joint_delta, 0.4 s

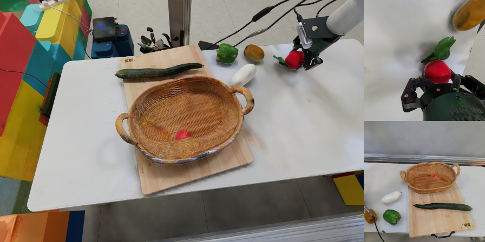R joints -89 -35 269 -109 128 88 137, 214 381 30, -29 -6 -95, -77 -58 27, 74. Camera 909 117 555, -42 -15 -89, -35 94 1

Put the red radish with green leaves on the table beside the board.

R500500500500501501500515
